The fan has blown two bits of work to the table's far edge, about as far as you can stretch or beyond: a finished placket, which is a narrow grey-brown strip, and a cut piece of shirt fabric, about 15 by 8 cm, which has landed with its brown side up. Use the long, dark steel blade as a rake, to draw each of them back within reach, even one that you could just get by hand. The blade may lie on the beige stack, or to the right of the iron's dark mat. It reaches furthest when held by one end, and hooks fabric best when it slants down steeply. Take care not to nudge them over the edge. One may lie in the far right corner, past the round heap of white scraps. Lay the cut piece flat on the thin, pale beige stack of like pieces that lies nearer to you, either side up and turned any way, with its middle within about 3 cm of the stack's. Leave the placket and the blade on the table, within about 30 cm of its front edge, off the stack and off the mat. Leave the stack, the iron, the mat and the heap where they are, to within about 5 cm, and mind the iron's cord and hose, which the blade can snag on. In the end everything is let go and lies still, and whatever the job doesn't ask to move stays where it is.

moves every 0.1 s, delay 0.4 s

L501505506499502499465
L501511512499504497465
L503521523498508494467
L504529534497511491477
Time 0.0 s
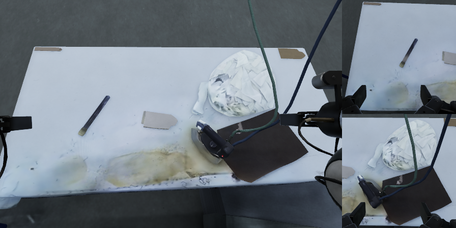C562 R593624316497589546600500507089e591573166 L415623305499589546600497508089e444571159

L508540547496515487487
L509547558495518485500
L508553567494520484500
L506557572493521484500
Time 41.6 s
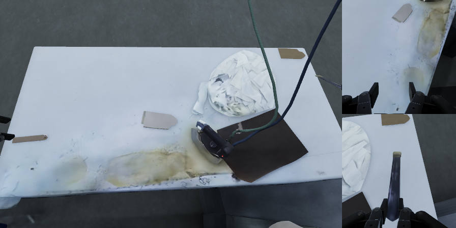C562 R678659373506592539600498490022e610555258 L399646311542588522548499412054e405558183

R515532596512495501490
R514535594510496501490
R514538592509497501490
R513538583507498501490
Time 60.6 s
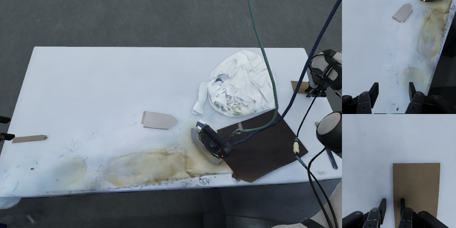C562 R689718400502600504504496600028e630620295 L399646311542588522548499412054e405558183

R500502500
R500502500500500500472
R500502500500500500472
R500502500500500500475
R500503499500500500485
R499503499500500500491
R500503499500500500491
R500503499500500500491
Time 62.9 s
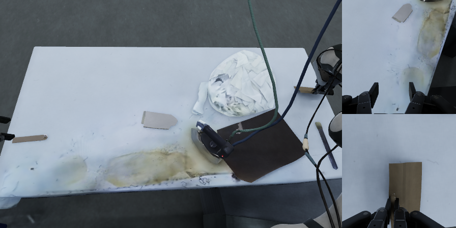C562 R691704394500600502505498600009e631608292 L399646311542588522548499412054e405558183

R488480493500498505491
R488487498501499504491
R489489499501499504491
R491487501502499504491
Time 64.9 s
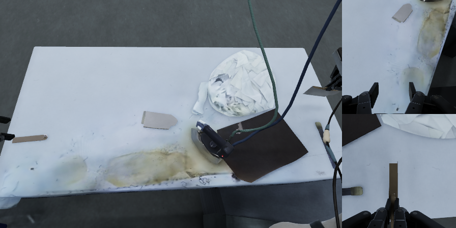C562 R688687387490600500504501600009e632595286 L399646311542588522548499412054e405558183

R501502502
R501502502
R501502501
R501502501
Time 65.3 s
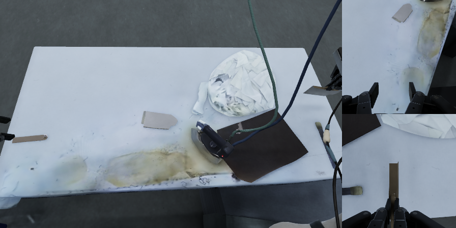C562 R688687387490600500504500600009e632595286 L399646311542588522548499412054e405558183

hold
hold
hold
hold
hold
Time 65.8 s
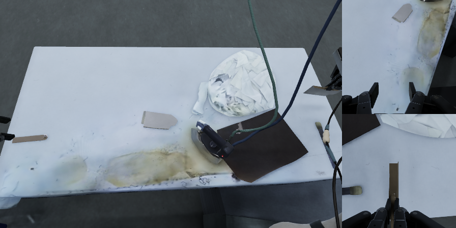C562 R688687387490600500504500600009e632595286 L399646311542588522548499412054e405558183

R498497495499503500491
R496495491499507500491
R492490481499513500491
R489485471499519500491
R485478457499526500491
R482472445499532500491
R478468435499536500491
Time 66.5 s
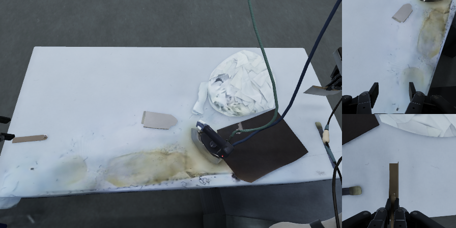C562 R688687387490600500506500600009e632594286 L399646311542588522548499412054e405558183

R475467428498538499491
R472468424498539499491
R470469423498539499491
R470470424499540500491
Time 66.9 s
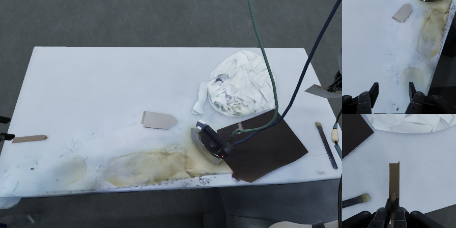C562 R686682381491599504533499594009e629582280 L399646311542588522548499412054e405558183

R470471424499540500491
R471471426500540499491
R471472427500540499491
R469472429500540499491
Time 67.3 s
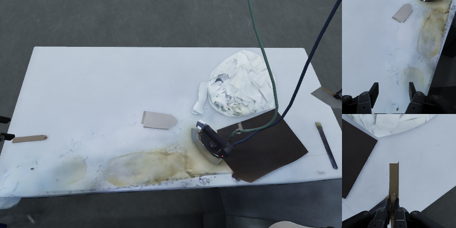C562 R681673365492600505565501576009e621566268 L399646311542588522548499412054e405558183

R467473431500539499491
R462474433501539499491
R457475436501539499491
R450477438501540499491
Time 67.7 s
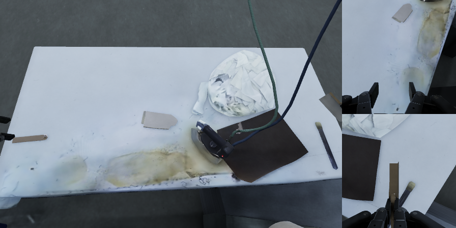C562 R676666350494600507586502551009e611555257 L399646311542588522548499412054e405558183

R445478439501540499491
R437480441501540498491
R431482443501539498491
R422484444501539498491
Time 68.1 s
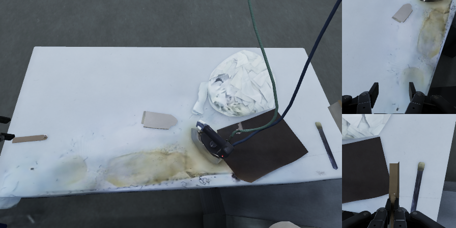C562 R668658335497600507599502516009e599548244 L399646311542588522548499412054e405558183

R417486444501539499491
R414488445500538499491e426525417
R413490446500538498491e428535416
R413493449500537497491
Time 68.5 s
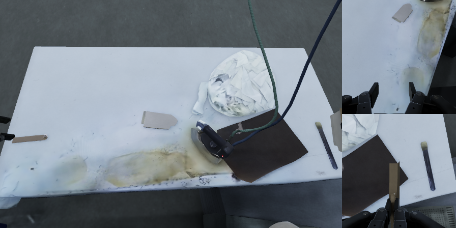C562 R653652323500600508598501478009e584545228 L399646311542588522548499412054e405558183

R414495452501536497491
R416499455501535497491
R418502458501534497491
R420505462501533497491
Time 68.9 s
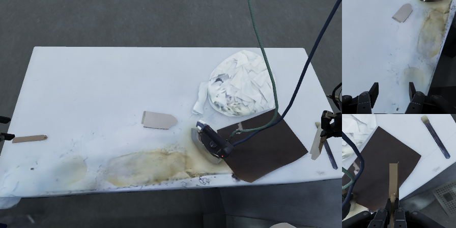C562 R628647313502600507584502446009e566550210 L399646311542588522548499412054e405558183

R422508466501532496491
R423511470500531496491
R425513474500530497491
R426515478500529497491
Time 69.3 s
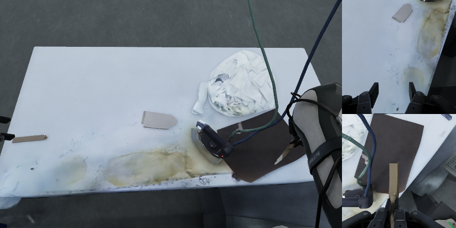C562 R596645304504600505560502420009e552563190 L399646311542588522548499412054e405558183

R427516482500528497491
R426517486500526498491
R426519489500525498491
R429526492499523498491
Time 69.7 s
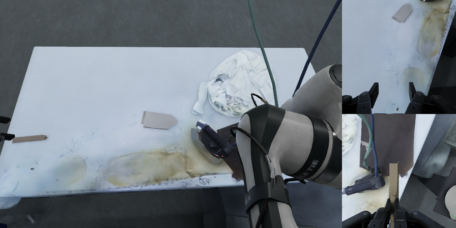C562 R569648299506600503538501407009e547574179 L399646311542588522548499412054e405558183

R432532494499522499491e487503507
R440540498498518499491e485498514
R446545502499516500491
R454552508499512500491
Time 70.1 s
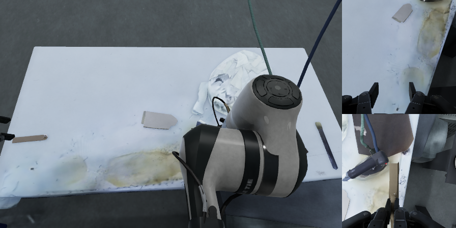C562 R547652297507600503520502402009e545579175 L399646311542588522548499412054e405558183

R459557511499510501491
R464561514498508501491
R466563515498507501491
R470562521498506501491
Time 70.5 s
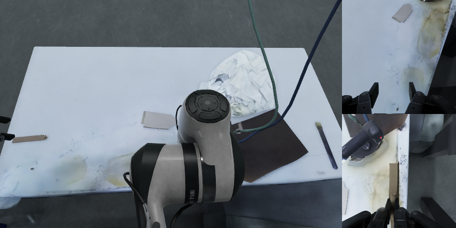C562 R523664295507600502506502400009e541580178 L399646311542588522548499412054e405558183

R472560527499506501491
R480550538499506501491
R487542546499506500491
R496531554499505500491
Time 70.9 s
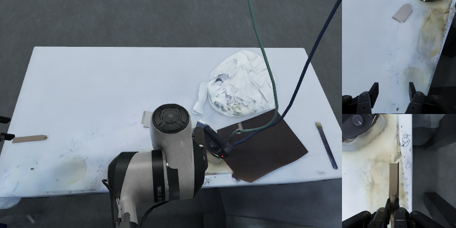C562 R510682298506600501504501400009e533580186 L399646311542588522548499412054e405558183

R501525559499503500491
R505521562
R508521562
R509523562501502500491
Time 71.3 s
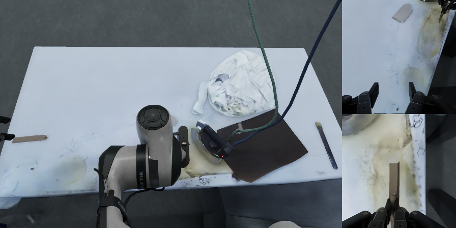C562 R503695308505600501501501400009e524582200 L399646311542588522548499412054e405558183

R510525562
R511528561501502499491
R512529562501502499491
R512533561
